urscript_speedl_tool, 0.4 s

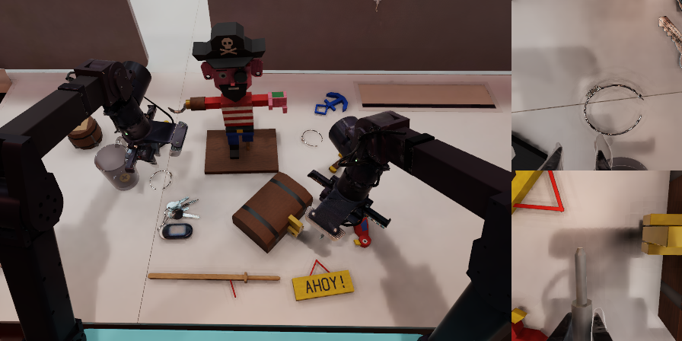R 157 635 288, -17 97 -19, -75 0 66, 12. L -238 626 443, 10 99 2, -14 3 -99, 21. Camera 690, -1 84 54, 100 1 0

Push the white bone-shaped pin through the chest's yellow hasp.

speedl(in_tool([-0.002, -0.001, -0.010, -0.01, 0.04, -0.01]), a=5) # right
rq_move(228) # right
speedl(in_tool([0.000, 0.000, 0.000, 0.00, 0.00, 0.00]), a=5) # left
rq_move(197) # left
